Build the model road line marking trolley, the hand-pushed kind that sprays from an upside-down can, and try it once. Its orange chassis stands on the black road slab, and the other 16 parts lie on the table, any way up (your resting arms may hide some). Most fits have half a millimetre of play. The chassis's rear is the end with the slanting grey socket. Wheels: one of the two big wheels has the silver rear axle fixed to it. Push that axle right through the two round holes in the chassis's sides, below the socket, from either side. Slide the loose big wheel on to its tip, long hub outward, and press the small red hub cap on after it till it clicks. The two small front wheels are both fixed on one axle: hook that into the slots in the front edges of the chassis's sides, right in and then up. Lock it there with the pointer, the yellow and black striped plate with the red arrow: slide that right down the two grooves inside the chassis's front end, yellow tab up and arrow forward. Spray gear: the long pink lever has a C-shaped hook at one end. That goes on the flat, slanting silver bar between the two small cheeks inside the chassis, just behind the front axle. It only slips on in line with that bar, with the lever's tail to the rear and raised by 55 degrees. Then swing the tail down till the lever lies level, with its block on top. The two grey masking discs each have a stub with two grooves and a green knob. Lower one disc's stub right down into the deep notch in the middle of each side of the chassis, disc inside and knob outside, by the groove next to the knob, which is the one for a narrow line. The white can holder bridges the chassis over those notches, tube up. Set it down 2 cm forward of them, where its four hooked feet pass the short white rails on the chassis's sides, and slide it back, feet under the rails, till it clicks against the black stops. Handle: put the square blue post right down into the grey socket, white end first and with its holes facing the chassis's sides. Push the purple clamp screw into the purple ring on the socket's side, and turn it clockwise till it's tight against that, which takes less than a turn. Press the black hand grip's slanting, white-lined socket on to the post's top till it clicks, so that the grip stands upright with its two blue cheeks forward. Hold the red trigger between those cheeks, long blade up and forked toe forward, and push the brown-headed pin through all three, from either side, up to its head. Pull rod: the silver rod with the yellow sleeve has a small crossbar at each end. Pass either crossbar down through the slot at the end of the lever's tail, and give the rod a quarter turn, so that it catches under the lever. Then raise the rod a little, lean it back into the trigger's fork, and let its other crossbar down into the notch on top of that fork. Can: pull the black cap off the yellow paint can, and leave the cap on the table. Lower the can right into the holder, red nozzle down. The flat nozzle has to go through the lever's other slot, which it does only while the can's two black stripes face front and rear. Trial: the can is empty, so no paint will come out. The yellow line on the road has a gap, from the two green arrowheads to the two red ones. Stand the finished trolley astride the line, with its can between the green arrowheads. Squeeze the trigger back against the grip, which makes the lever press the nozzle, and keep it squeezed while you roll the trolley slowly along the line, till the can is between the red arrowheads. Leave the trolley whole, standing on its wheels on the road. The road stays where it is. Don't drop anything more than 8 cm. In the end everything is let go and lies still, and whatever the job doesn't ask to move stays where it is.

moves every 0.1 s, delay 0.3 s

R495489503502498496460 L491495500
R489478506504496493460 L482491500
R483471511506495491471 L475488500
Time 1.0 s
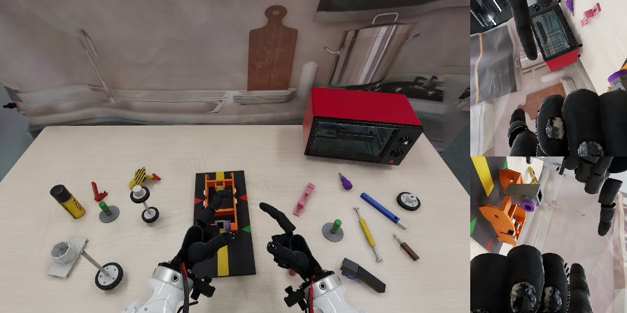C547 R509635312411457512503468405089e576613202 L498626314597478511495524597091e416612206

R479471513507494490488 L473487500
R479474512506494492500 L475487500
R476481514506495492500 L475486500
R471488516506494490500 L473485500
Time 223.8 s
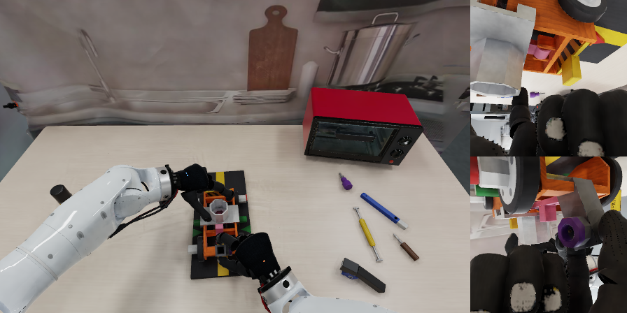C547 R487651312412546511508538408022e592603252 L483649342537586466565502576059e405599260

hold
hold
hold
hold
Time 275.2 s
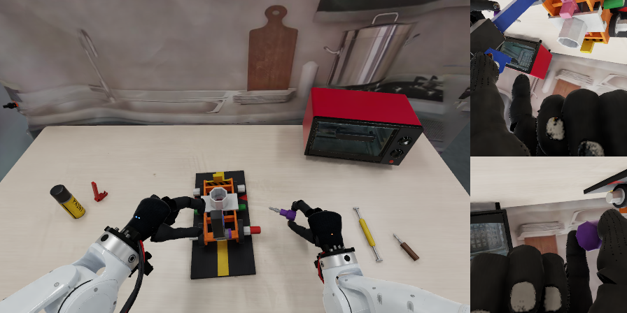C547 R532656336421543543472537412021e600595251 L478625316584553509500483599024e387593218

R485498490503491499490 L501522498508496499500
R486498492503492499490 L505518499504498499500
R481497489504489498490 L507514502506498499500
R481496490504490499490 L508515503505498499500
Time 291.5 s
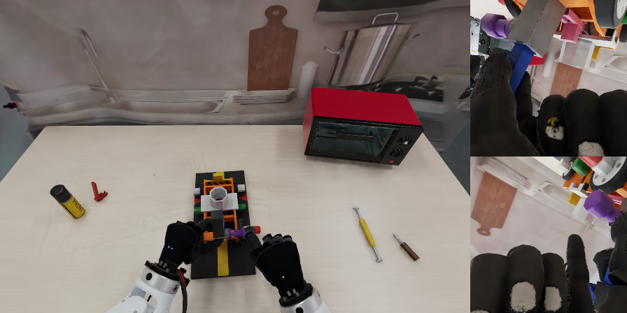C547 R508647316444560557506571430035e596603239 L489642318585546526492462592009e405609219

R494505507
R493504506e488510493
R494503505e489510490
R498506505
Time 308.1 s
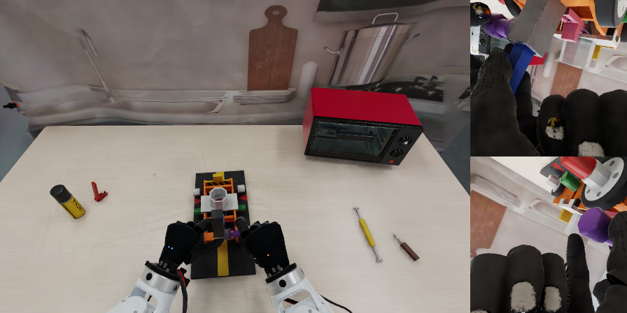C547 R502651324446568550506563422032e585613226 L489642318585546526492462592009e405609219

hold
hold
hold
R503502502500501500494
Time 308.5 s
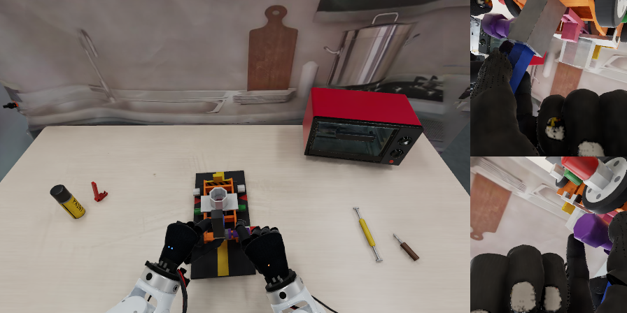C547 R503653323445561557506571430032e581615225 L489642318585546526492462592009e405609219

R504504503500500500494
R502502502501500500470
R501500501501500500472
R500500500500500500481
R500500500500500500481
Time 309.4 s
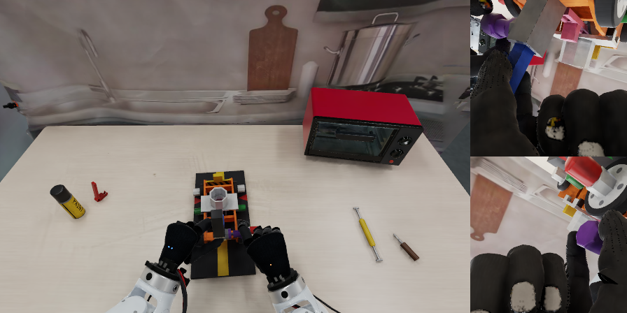C547 R504654324445560557506572430023e582615226 L489642318585546526492462592009e405609219

R498496499482497496490
R497495499482497497490
R497495499482497497490
R497495499482498497490
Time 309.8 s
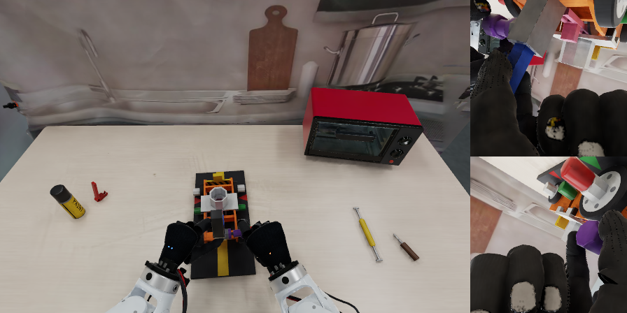C547 R504654325447574541511554417023e588611228 L489642318585546526492462592009e405609219

R497496499482499498490
R497496499483499499490
R497496500483499499490
R497496500482499499490
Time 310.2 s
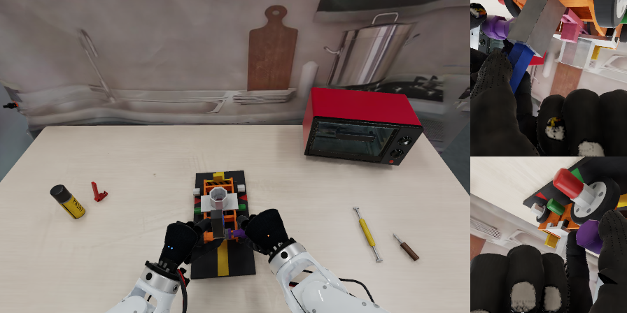C547 R504654324451586514515524404023e592608233 L489642318585546526492462592009e405609219

R497496500482499499490
R497497500482499499490
R496497500482499499490
R496497501482499499490
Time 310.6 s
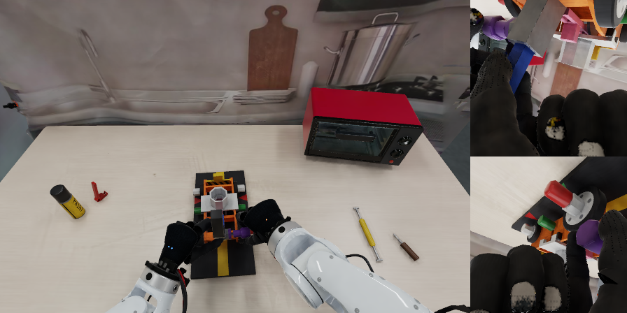C547 R504654324452588493515501401023e592607238 L489642318585546526492462592009e405609219

R497497501482499499490
R497498500482500499490
R497498500482500499490
R497499500490499500490
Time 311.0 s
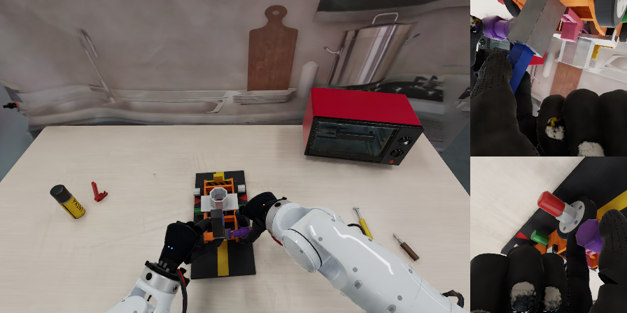C547 R504653324454583469515473405022e589607246 L489642318585546526492462592009e405609219

R497500500
R497500498
R497500498
R497500498
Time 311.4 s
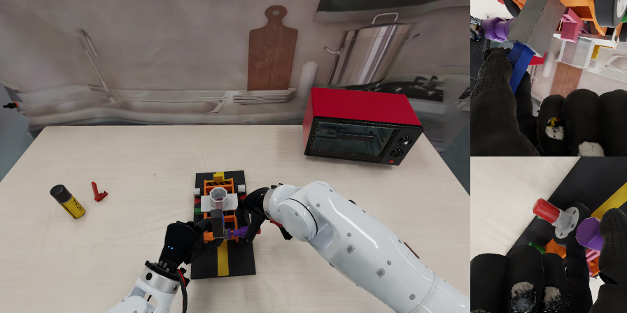C547 R503653325455577454515456411022e585607253 L489642318585546526492462592009e405609219

R497500498
R498500498
R498500498
R498500498
R498500498
R498500499
R498500499
R498500499
R498500499
R498500499
R498500499
R499500499
R500500500
R500500500499500500516
R500500500499500500516
R500500500500500500513
R504500503
R505501503
R504501502
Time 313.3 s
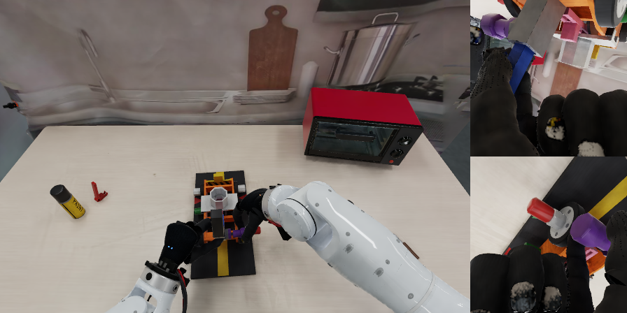C547 R502653324454576453516455412031e584607253 L489642318585546526492462592009e405609219

R504501502
R504501502508501500500
R503500501516502500500
R499501495518501501500
R496501493518500502500
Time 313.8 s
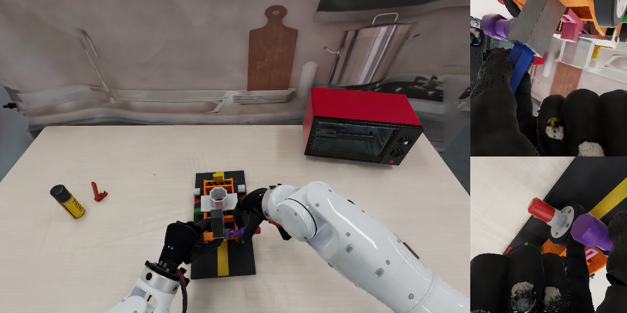C547 R503652325455578456515458411032e585607252 L489642318585546526492462592009e405609219

R497502493517500502500
R497501493517500502500
R498502494517501502500
R498502494517501503500
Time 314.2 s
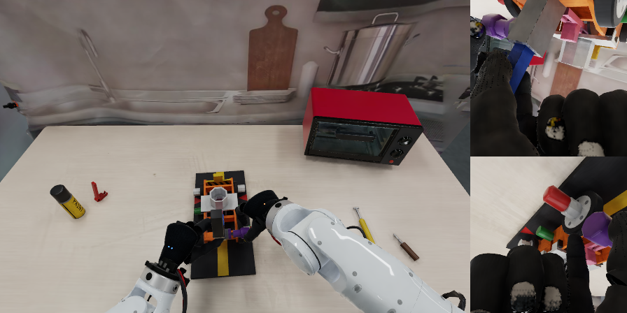C547 R504652326453587483513488402032e590608242 L489642318585546526492462592009e405609219

R498503494517501503500
R499504495517501502500
R499505495517501502500
R498504496517501502500
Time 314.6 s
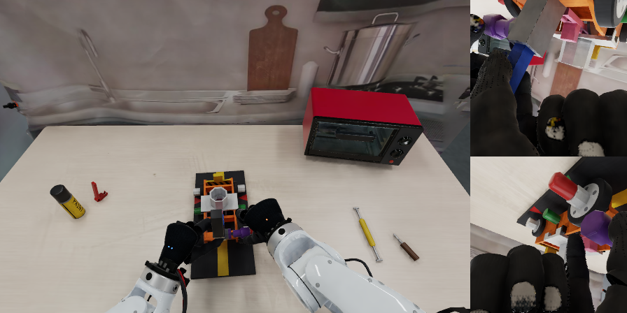C547 R504652325450587505512512401032e592608235 L489642318585546526492462592009e405609219

R498505496516501502500
R499505497517501503500
R499505497517501503500
R500506497517501502500
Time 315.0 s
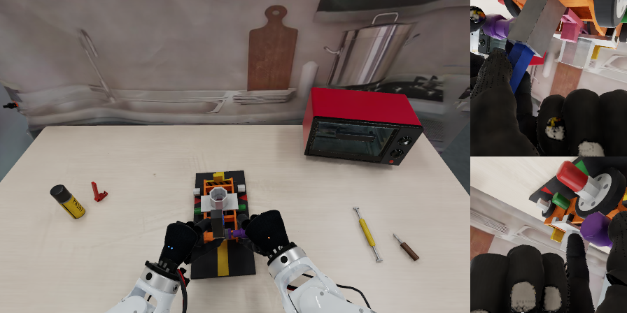C547 R504652325449581529509539408032e590610229 L489642318585546526492462592009e405609219

R500504498517501502500
R500505499517501502500
R501504501510501501500
R502504501
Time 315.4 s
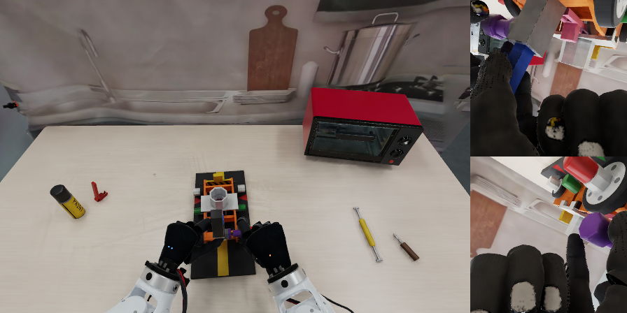C547 R503652324446568550507563422032e585613226 L489642318585546526492462592009e405609219

hold
hold
hold
hold
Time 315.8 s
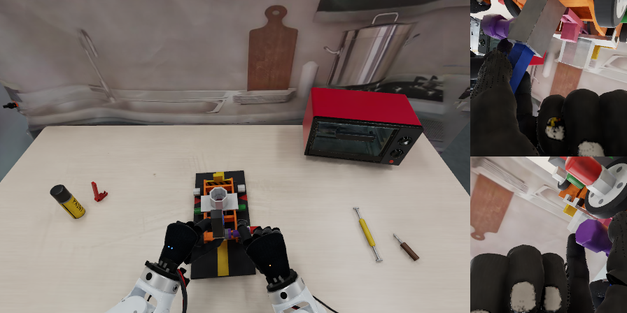C547 R504653324446561558506572430032e581615225 L489642318585546526492462592009e405609219

R499499501500500501494
R498500501500500501494
R499501501500500500470
R499500501500500500472
R500500501500500500482
R500500501500500500482
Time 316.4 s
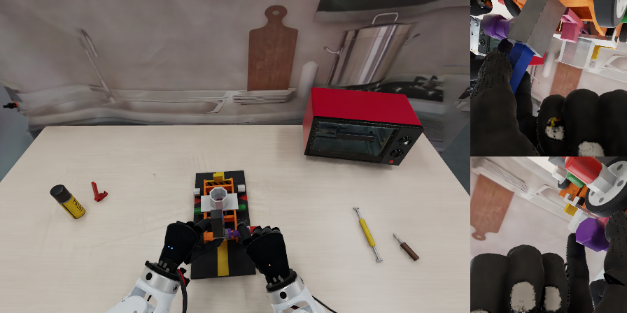C547 R503653324445560558505572430022e581615225 L489642318585546526492462592009e405609219

R500500501500500500482
R499499501500500498490
R498498501500499497490
R497497500500499497490
R497497499500499496490
R498497499493499497490
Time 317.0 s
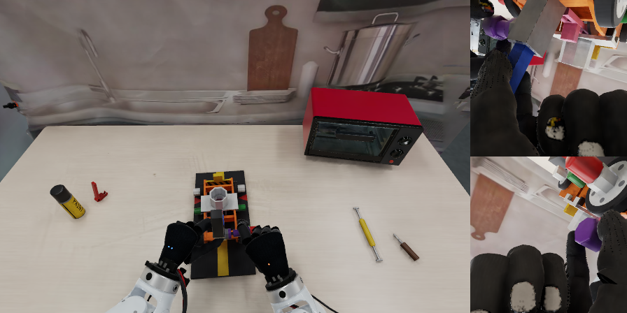C547 R503653324446561558506571430021e581615226 L489642318585546526492462592009e405609219

R499498499486499498490
R498498499483499498490
R498498499483500498490
R498497499483500499490e508495501
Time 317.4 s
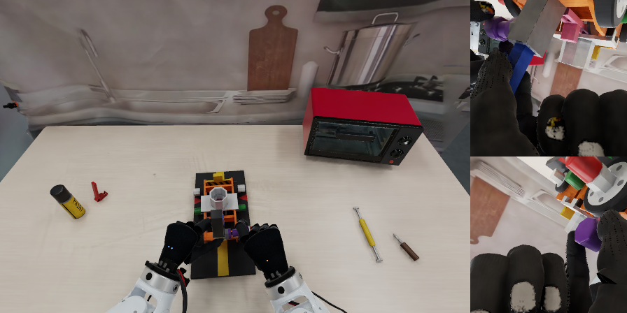C547 R503653325449569551510563423021e584613227 L489642318585546526492462592009e405609219

R498497498483499499490
R499497499483499499490
R499497499483499499490
R499497499484500498490
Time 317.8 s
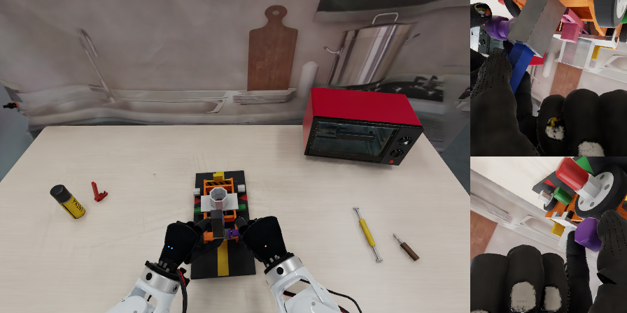C547 R502653325450580533511544411021e588611228 L489642318585546526492462592009e405609219

R499497500484500498490
R499497500483499499490
R499497500483499499490
R499497501491500499490
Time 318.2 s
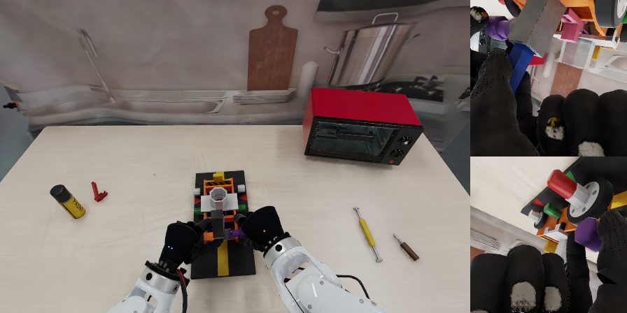C547 R502653324452587509511516402021e590610232 L489642318585546526492462592009e405609219

R499497501
hold
hold
hold
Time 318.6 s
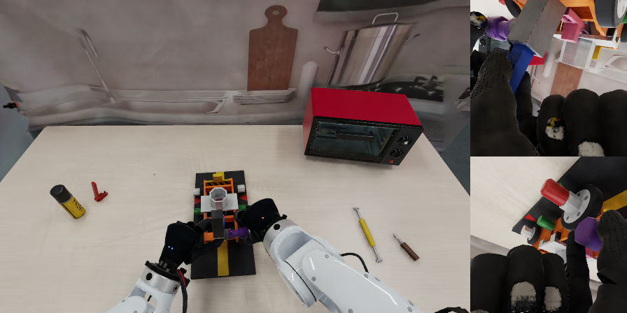C547 R502653324453588495512501401021e589610236 L489642318585546526493462592009e405609219

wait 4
R499500500493499499490
R499500500487499499490
R499500501485500499490
R499500500484500499490
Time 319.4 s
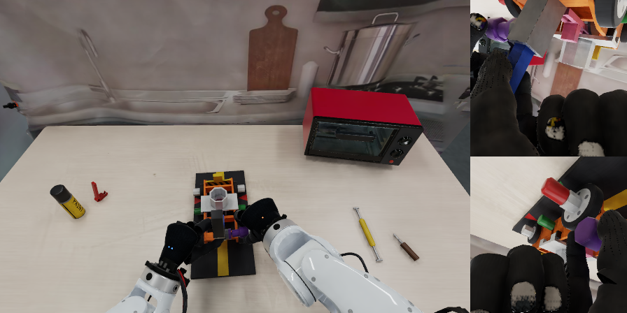C547 R502653324454588492512497401021e588610238 L489642318585546526492462592009e405609219

R499500500484499499490
R499500501484499499490
R498500500484500499490
R498500500484500499490
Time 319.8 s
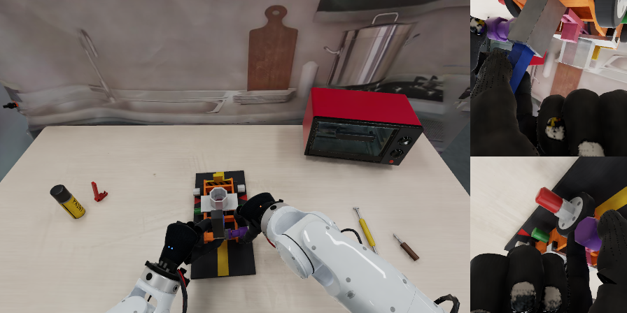C547 R502653324455585474512477403021e586610244 L489642318585546526492462592009e405609219

R498500500491499499490
hold
hold
hold
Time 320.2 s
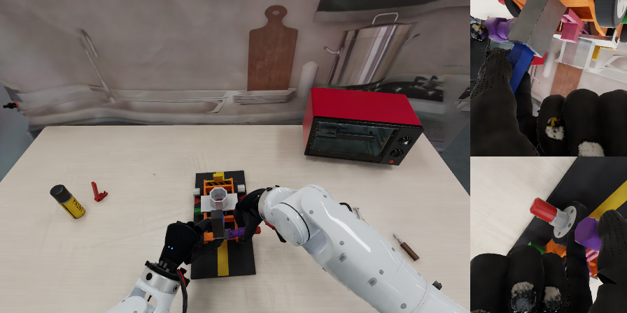C547 R502653324457579456511456411021e582610251 L489642318585546526492462592009e405609219

hold
R499500500
hold
R500500500500500500517
R500500500500500500517
R500500500500500500513
R502500501
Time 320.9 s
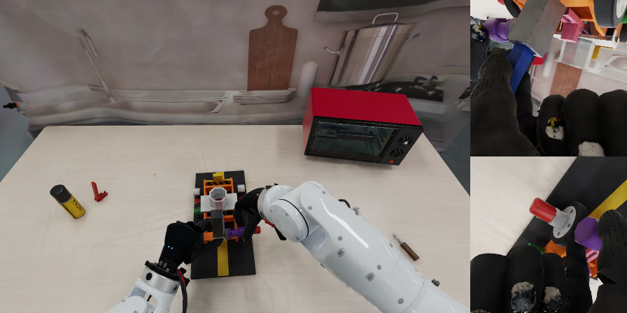C547 R502653324457578455511456411021e581609252 L489642319584546527492462592009e405609219

R503501501
R503501501
R503501501
R502501500508501501500
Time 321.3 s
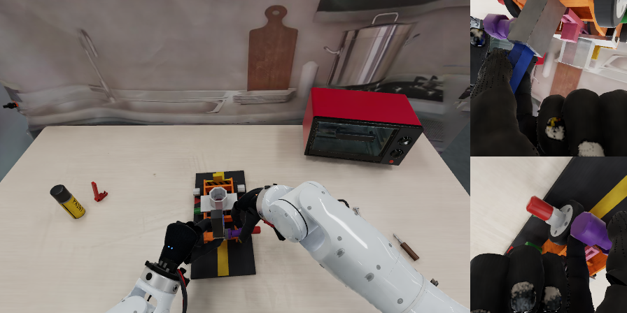C547 R501652324457578455512456411031e582610251 L489642318584546526492462592009e405609219

R502500500516501502500
R500502495517501502500
R499502494517501502500
R499503494517500502500
R500503494517500502500
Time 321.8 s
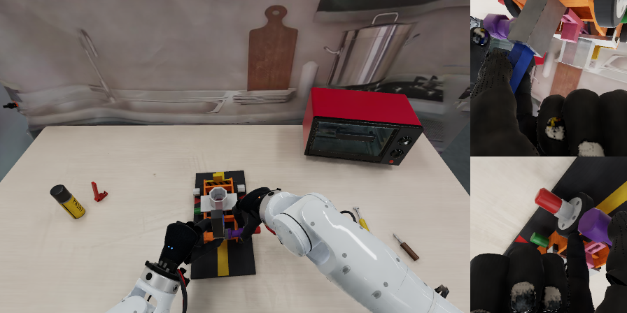C547 R502652326455585472511474404031e585610246 L489642318585546526492462592009e405609219

R500504494517500502500
R500504494517500502500
R500504495517501502500
R500505496517501502500
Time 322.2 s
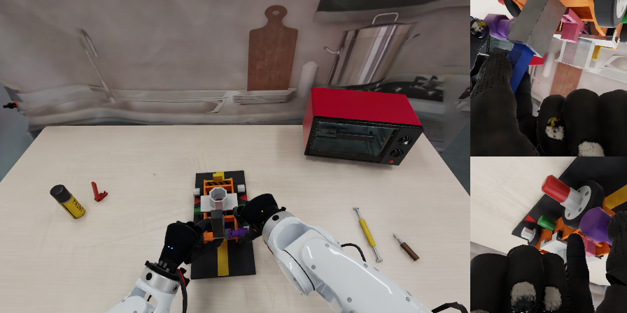C547 R502651325452588497510502401031e588610237 L489642318585546526492462592009e405609219

R500506495517500502500
R501507496517500502500
R501507496516501502500
R501506497516501502500
